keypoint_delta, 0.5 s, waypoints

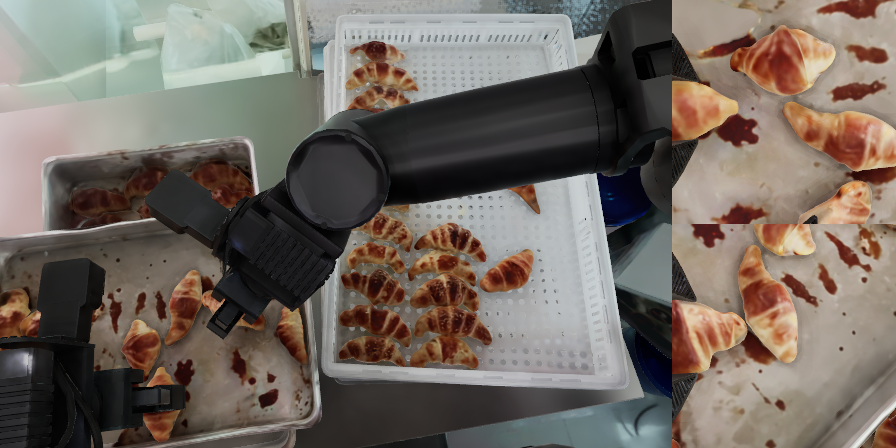R -131 635 131, -33 94 -2, 50 19 84, 48. L -216 634 13, 10 99 3, 99 -11 11, 38. Camera 921, 0 93 36, 100 0 0

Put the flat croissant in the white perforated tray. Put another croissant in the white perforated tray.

R517453515499500508495498500 L519452513496501503505500505
